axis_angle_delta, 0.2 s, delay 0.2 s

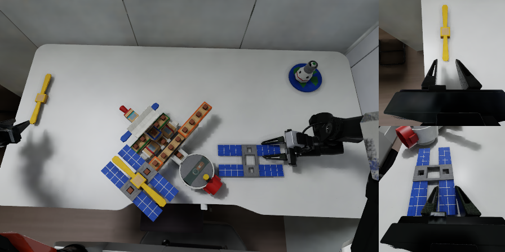R 343 -210 12, -4 87 -49, 100 4 -1, 36. L 360 564 62, 71 -2 -71, -2 -100 0, 41. Camera 178 23 690, 32 2 -95, 8 -100 0

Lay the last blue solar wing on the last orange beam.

right position: 0.9 1.4 6.7; rotation: -0.04 -0.09 -0.99 7.1; gripper: 0.0
left position: 0.0 0.0 0.0; rotation: 0.01 -1.00 0.04 0.1; gripper: 4.2
